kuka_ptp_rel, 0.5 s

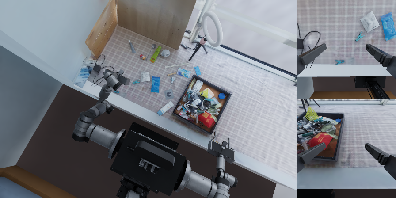R joints 64 -70 -68 -138 28 64 1, 316 -407 134, 78 -1 -62, -1 -100 0, 92. L joints -109 -84 107 -134 -9 133 -23, 396 398 151, 31 -1 -95, -1 -100 1, 92. Camera 99 51 1408, 18 9 -98, 43 -90 0

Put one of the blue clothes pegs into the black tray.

R: PTP_REL {A1 0.08, A2 0.00, A3 -0.01, A4 0.05, A5 0.00, A6 -0.06, A7 0.00}
L: PTP_REL {A1 -0.22, A2 1.81, A3 2.79, A4 8.16, A5 -6.70, A6 -8.36, A7 10.80}
L: GRIP(51.9)
